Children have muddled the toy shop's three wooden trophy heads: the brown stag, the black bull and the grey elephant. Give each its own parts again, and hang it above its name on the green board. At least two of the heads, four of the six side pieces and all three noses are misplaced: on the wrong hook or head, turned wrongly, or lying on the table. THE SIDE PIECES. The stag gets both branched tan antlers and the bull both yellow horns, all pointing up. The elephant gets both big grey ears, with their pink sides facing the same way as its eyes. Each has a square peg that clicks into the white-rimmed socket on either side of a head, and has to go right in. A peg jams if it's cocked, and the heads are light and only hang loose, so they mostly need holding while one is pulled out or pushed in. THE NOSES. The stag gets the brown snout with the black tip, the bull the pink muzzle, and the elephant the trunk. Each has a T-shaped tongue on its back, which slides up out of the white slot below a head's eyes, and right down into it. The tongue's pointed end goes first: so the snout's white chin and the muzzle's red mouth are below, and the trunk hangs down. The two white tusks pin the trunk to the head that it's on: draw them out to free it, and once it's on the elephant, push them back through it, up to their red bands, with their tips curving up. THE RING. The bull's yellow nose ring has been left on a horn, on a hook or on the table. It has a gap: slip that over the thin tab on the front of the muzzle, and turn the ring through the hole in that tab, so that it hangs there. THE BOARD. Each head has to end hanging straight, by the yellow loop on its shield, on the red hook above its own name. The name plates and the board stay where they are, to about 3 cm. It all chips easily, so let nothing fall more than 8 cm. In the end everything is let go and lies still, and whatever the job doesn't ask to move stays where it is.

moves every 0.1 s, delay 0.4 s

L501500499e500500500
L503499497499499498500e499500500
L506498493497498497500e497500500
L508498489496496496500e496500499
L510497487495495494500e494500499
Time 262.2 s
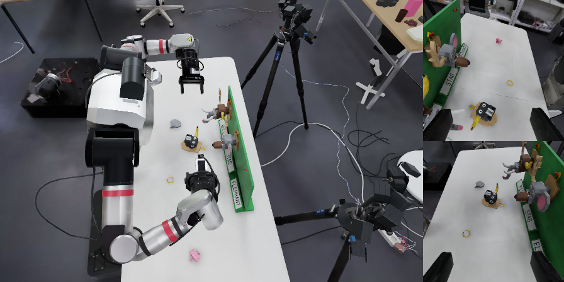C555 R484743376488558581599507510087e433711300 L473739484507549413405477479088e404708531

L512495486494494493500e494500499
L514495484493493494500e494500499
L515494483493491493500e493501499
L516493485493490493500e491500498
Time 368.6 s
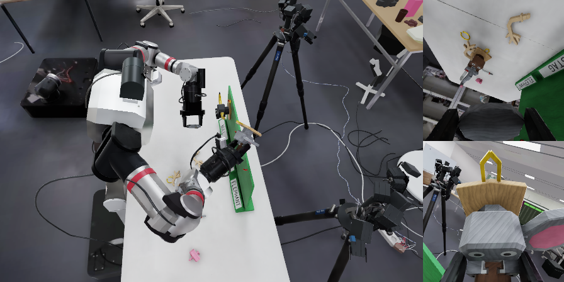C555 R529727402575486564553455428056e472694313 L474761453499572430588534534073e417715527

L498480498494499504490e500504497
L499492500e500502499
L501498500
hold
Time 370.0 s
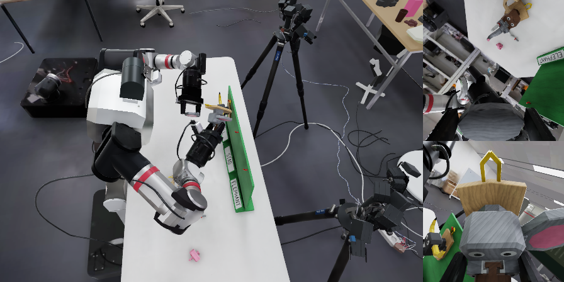C555 R500727432546482587566442452056e476703322 L473735446496550413575559530073e417720523

hold
L503498498503501500490
L505496497505502501490
L504497499503502500490
hold
L502498499
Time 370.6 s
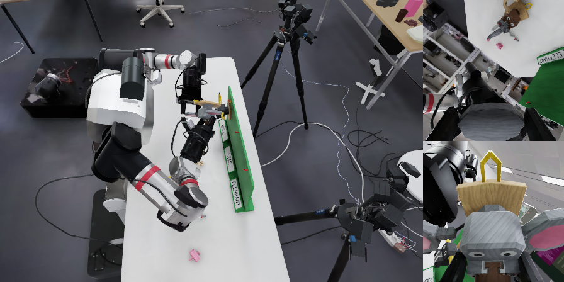C555 R494727436540480589568441456056e477705325 L473735446496550414575559530073e417720524

L504496497
L506495497
L506495497
L506495497
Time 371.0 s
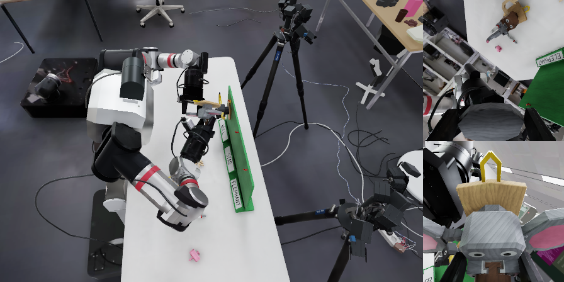C555 R494727436540480589568441457056e477705325 L474734445494553416575558531073e421719524

L506495497
L506495497
L507494496
L507494496
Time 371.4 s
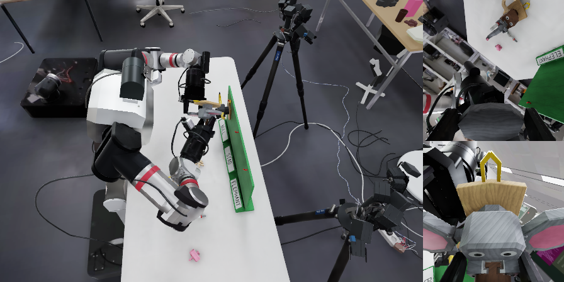C555 R494727436540480589568441456056e477705325 L476732444493553416575558531073e424718523

L507494496
R498501501 L506494497
R497502501 L505495497
R496502502 L504496498
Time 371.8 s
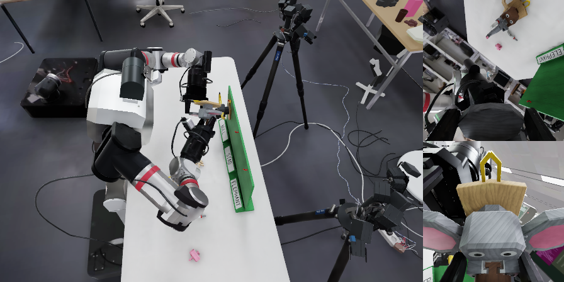C555 R494727436541480589568441456056e477705325 L478731443493554416575558531073e427718523

R496502502 L504496498
R496502502 L504496498
R496502502 L504496498
R496502502 L504496498
